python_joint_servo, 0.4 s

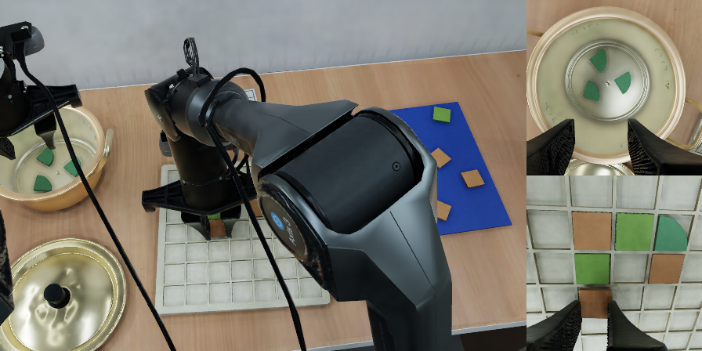R joints 28 114 -73 2 65 34, 274 21 24, -17 -7 -98, -5 -100 8, 24. L joints 11 106 -83 1 67 -1, 372 244 117, 10 3 -99, 24 -97 0, 44. Camera -31 -5 655, 51 -6 -86, -11 -99 0
right.servo_j([0.494, 1.989, -1.271, 0.042, 1.132, 0.589])
right.gripper.move(0.024)
left.servo_j([0.195, 1.846, -1.453, 0.023, 1.170, -0.024])
left.gripper.move(0.044)

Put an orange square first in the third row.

right.servo_j([0.497, 1.994, -1.275, 0.042, 1.127, 0.594])
right.gripper.move(0.020)
